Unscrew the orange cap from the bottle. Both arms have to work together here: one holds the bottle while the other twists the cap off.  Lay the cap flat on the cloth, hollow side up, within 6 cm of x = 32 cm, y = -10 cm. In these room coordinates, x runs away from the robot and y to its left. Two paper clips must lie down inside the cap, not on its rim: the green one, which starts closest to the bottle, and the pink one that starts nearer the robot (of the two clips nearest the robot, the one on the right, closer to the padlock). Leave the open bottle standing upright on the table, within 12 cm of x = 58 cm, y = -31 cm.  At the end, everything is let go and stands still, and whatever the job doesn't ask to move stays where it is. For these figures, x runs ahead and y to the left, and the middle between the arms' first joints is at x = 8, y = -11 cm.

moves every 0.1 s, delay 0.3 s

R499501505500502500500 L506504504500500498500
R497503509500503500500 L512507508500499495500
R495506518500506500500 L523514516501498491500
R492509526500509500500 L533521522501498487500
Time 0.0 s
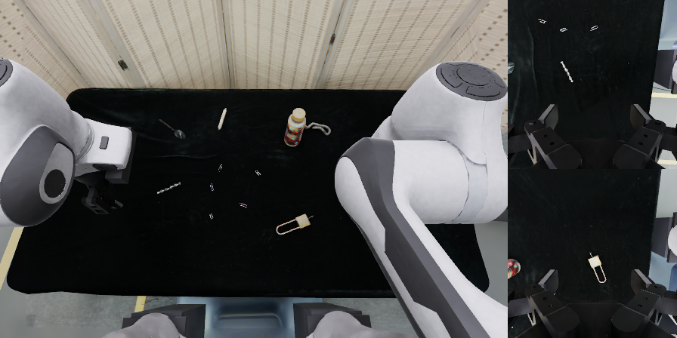C567 R554644299499600498500498400085e556557183 L428639300499600503501503400085e432557180

R490512529499509500500 L536526524500498486500
R488514532498510500500 L538530524499498485500
R488514534497511501500 L538531525499497485500
R488514535498511501500 L538531526499497484500
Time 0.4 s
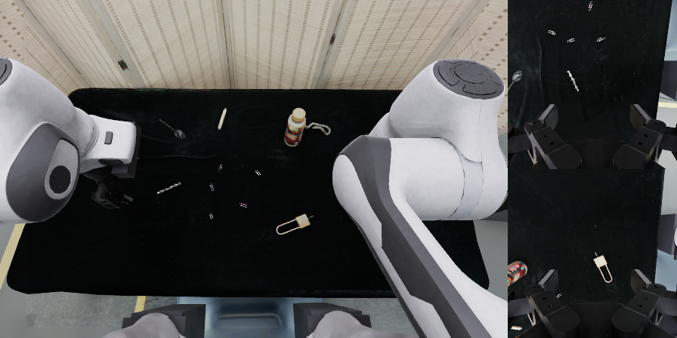C567 R554644302499600500496500400085e555556184 L432640304504600506502506400085e431557181

R492511528498508501500 L527524519499499488500
R492511527498509501500 L527523519499499488500
R492511528498510501500 L530522521500499487500
R490511531499511501500 L535522525500498485500
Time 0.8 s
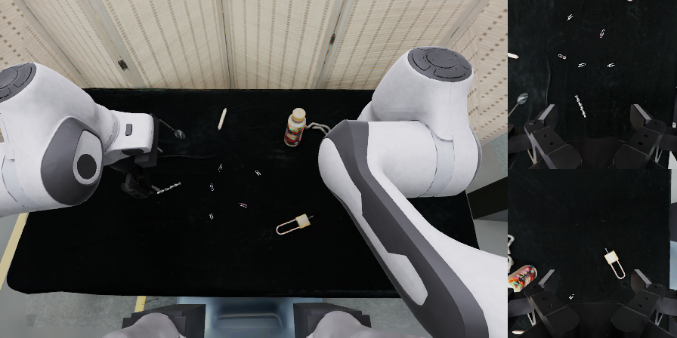C567 R550647311500600500486500401085e555552195 L444648312520598508507506400085e429553192

R491510525499508501500 L527519520500499489500
R491511527499508501500 L527521522499499489500
R491512528499509501500 L530522525500499488500
R490512532499511501500 L535523529500498486500
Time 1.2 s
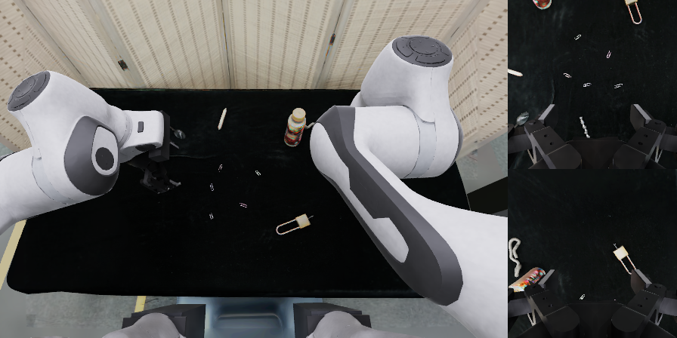C567 R548649317500600500478500402085e554550203 L452653317531594509509507401085e427550200

R491510525499508501500 L526520523500499490500
R491511527498509501500 L526522524500499490500
R491512528499509501500 L529523526500498489500
R490513532499511501500 L533524529501498487500
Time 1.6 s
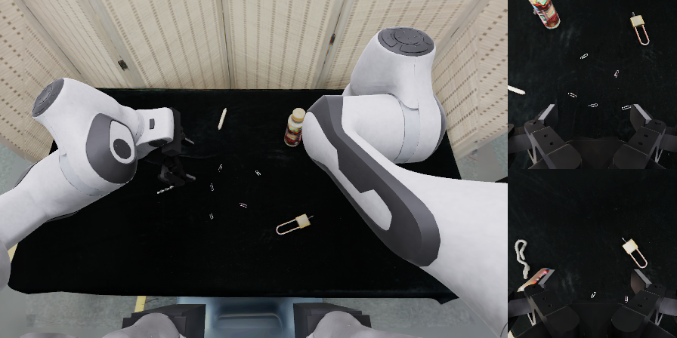C567 R546651324500600500470500405085e553549211 L461658323543590511512507401085e427549210

R492511526499508501500 L525521524500498491500
R492512527499508501500 L526523525500498491500
R492512529499509501500 L529524528501498489500
R491513532499511500500 L533525530502498487500
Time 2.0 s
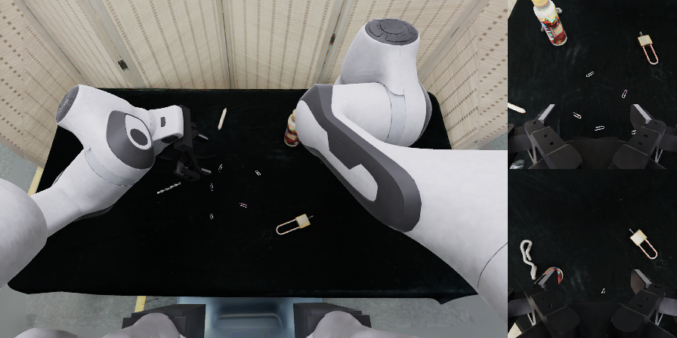C567 R543653331500600500462500407085e553549218 L469663329553584513515506401085e429549221

R493511526499508500500 L524522524501498491500
R493512527499508500500 L525524525500498491500
R494513529499509499500 L529523527500498489500
R494513532500510499500 L535524529501498487500
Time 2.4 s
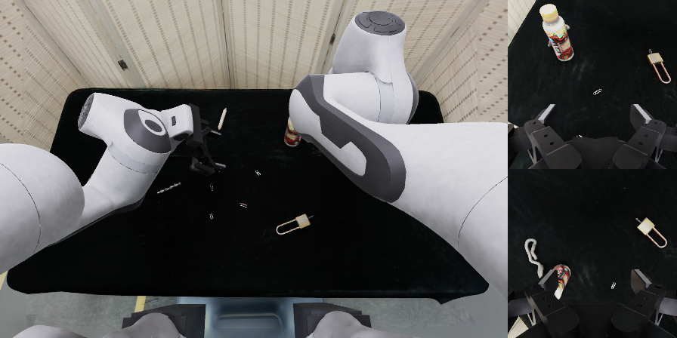C567 R541655337499600500455499411085e553549226 L478668335562577516518506402085e433550231

R496511526500507499500 L527521523501499490500
R495512527499507499500 L529524523500499490500
R495513529499508498500 L533524525500499489500
R494513533500510498500 L537524528501498486500
